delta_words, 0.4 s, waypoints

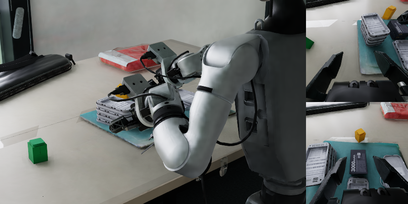R -4 485 1315, -57 59 58, 71 0 70, 64. L -57 499 1133, -54 55 64, 76 -1 65, 74. Camera 550, 0 37 93, 100 0 0

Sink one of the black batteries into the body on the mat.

R left 4 down 1 near 1 cw 1 close 1 L right 1 tipaway 0 open 1
